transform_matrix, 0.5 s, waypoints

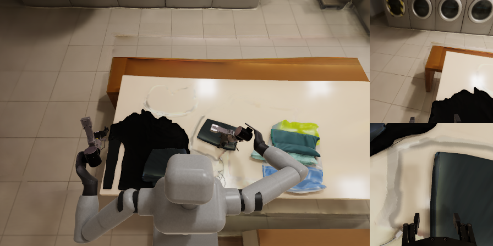R 435 -219 88, 23 38 -90, 93 -36 8, 60. L 422 491 291, 82 21 -52, 25 -97 0, 71. Camera -139 27 1406, 47 -2 -88, -1 -100 1
right matrix: 0.296 0.928 0.228 0.435 0.849 -0.365 0.382 -0.219 0.437 0.081 -0.896 0.088; gripper: 0.060
left matrix: 0.506 0.253 0.824 0.422 0.135 -0.967 0.214 0.491 0.852 0.003 -0.524 0.291; gripper: 0.071

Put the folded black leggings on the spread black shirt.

right matrix: 0.295 0.930 0.219 0.437 0.851 -0.361 0.382 -0.208 0.434 0.074 -0.898 0.030
left matrix: 0.507 0.253 0.824 0.422 0.133 -0.968 0.215 0.490 0.852 0.001 -0.524 0.291
